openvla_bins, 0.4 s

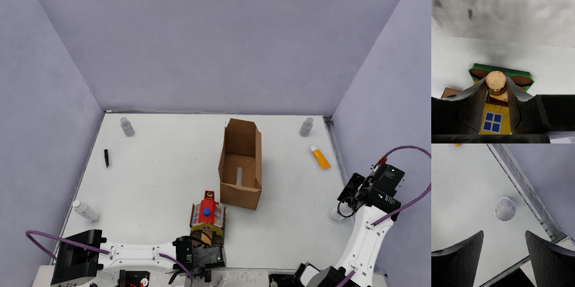R 452 195 825, 35 9 93, 80 49 -35, 60. L -37 383 875, 18 47 86, -98 5 18, 28. Camera 980, -1 -56 -83

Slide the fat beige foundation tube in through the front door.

128 128 128 128 128 128 177 132 119 136 129 127 124 0
